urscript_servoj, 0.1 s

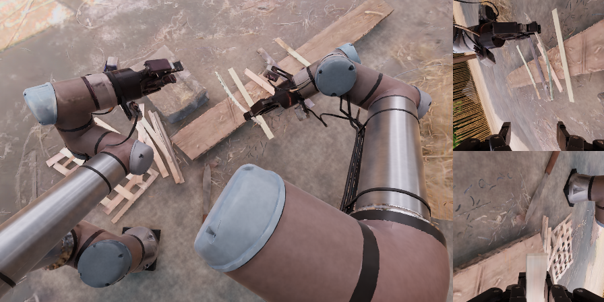R joints 64 -76 101 -72 -56 -71, 464 -140 194, -26 75 -61, -40 49 78, 22. L joints 73 -93 131 -188 -119 -55, 517 74 334, 59 -69 -43, -1 52 -85, 58. Camera 178 -109 837, 24 5 -97, 7 -100 -4
servoj([1.1227, -1.3315, 1.7711, -1.2590, -0.9787, -1.2417]) # right
rq_move(190) # right
servoj([1.2684, -1.6217, 2.2823, -3.2762, -2.0745, -0.9518]) # left
rq_move(85) # left

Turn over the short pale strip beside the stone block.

servoj([1.0808, -1.0956, 1.4741, -0.6715, -0.9387, -1.4342]) # right
rq_move(254) # right
servoj([1.1703, -1.2018, 2.2226, -3.9219, -2.0685, -1.3272]) # left
rq_move(86) # left
